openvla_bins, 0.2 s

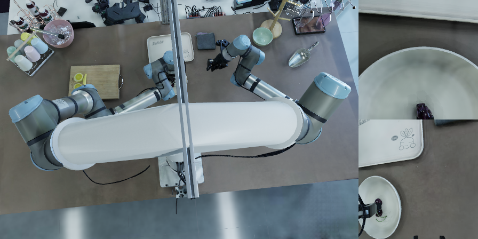R 189 -306 1631, -45 29 85, 89 5 45, 31. L -43 -251 1752, 1 28 96, 97 -22 5, 12. Camera 1647, -1 -27 -96

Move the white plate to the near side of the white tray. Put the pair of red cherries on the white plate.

128 128 128 128 128 128 92 128 128 128 128 128 128 13
